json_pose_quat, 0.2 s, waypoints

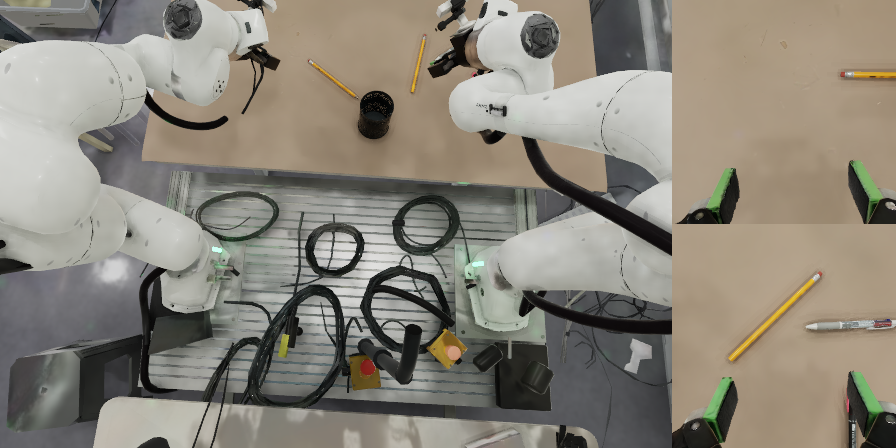R 478 -215 134, 50 20 -84, 60 -79 16, 80. L 475 242 112, 46 -17 -87, -50 -86 -10, 80. Camera -161 21 983, 24 1 -97, 5 -100 0
{"right": {"position": [0.478, -0.215, 0.134], "rotation": [0.011, -0.902, -0.327, -0.281], "gripper": 0.080}, "left": {"position": [0.475, 0.242, 0.112], "rotation": [0.019, 0.929, -0.266, 0.255], "gripper": 0.080}}

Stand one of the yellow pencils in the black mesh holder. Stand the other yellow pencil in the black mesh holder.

{"right": {"position": [0.481, -0.215, 0.132], "rotation": [0.012, -0.909, -0.316, -0.271], "gripper": 0.040}, "left": {"position": [0.476, 0.240, 0.111], "rotation": [0.022, 0.936, -0.250, 0.247], "gripper": 0.040}}
